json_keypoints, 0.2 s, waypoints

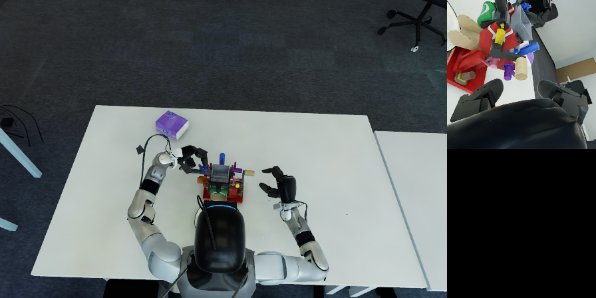R 323 -156 179, 52 82 -25, 50 -5 86, 45, tips -16 57 131, -17 111 128, -50 43 60. L 345 63 187, -53 -78 -34, 83 -56 -2, 20, tips 6 68 123, 8 95 129, 45 40 55. Camera -152 3 1053, 56 -1 -83, 2 -100 3
{"right": {"points": [260.4, -253.9, 209.2, 306.4, -154.4, 150.7, 339.0, -157.7, 206.7], "thumb": [-15.6, 57.1, 130.7], "index": [-17.4, 111.1, 128.1], "middle": [-49.8, 42.9, 59.8]}, "left": {"points": [408.7, 156.3, 227.6, 361.5, 52.0, 186.6, 328.3, 74.4, 187.3], "thumb": [5.7, 68.1, 123.3], "index": [8.0, 95.0, 129.2], "middle": [45.0, 39.8, 54.7]}}

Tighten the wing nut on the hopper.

{"right": {"points": [260.4, -254.0, 209.0, 307.1, -154.6, 151.7, 338.2, -157.7, 205.1], "thumb": [-15.8, 56.2, 130.8], "index": [-17.6, 111.9, 128.2], "middle": [-49.7, 42.9, 59.6]}, "left": {"points": [423.9, 145.9, 228.3, 353.2, 57.7, 186.8, 338.7, 71.4, 187.0], "index": [8.1, 95.2, 129.3]}}
